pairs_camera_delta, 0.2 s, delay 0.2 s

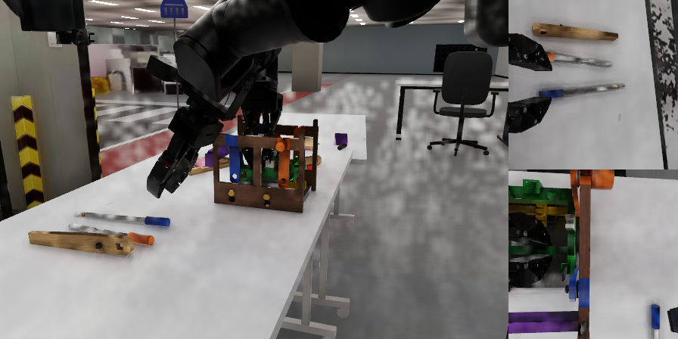R 11 -17 938, -5 99 10, -95 -8 30, 12. L -165 32 761, -51 79 34, 37 -16 92, 37. Camera 318, 0 -96 -27

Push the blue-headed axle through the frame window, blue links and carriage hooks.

R: position x=+0 y=+0 z=+0 grip=-12 | L: position x=+10 y=+7 z=+8 rotation rx=+2.6 ry=-2.7 rz=-4.2 grip=+1
